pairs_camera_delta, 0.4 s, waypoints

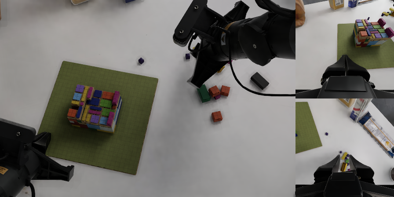R 99 -95 728, -26 -5 96, 53 -84 10, 26. L -184 73 709, 23 -38 90, 96 26 -14, 0. Camera 688, -2 -40 -92

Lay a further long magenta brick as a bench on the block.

R: position x=+63 y=+2 z=+6 rotation rx=-21.0 ry=+13.5 rz=-10.8 grip=+1 | L: position x=-1 y=+5 z=+3 rotation rx=-1.8 ry=-0.4 rz=+0.1
